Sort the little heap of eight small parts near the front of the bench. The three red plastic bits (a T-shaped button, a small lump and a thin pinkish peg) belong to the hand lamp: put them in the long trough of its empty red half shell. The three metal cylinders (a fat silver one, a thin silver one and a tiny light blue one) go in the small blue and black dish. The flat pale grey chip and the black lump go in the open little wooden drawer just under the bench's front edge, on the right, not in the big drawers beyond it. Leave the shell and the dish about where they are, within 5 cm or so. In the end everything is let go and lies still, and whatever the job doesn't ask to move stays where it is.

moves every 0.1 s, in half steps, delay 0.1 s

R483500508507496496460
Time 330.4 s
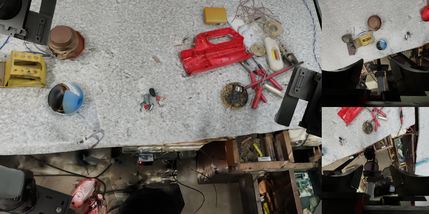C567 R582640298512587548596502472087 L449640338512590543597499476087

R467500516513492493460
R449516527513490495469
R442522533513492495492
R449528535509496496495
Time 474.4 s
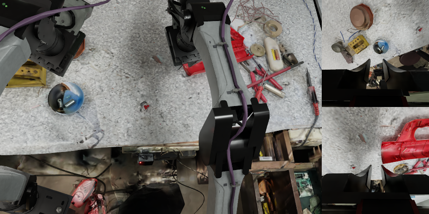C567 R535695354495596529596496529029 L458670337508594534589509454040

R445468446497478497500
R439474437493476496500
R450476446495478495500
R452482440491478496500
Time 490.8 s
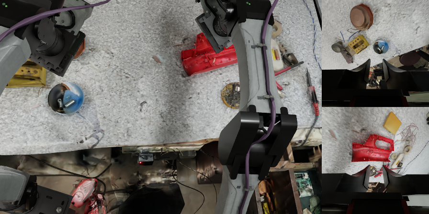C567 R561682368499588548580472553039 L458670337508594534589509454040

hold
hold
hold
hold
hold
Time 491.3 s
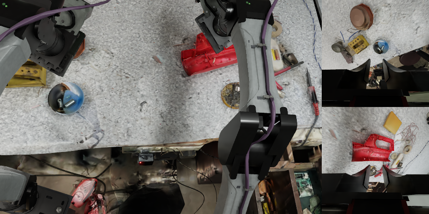C567 R561682368499588548580472553039 L458670337508594534589509454040

hold
hold
hold
hold
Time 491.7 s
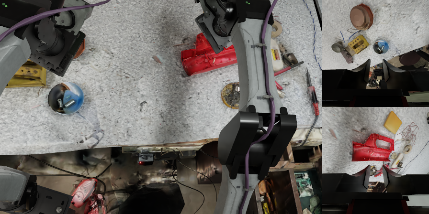C567 R561682367500588547580472553039 L458670337508594534589509454040

hold
hold
hold
hold
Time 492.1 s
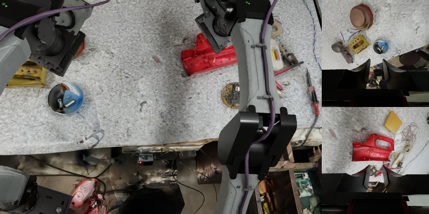C567 R561682367500588547580472553039 L458670337508594534589509454040

done
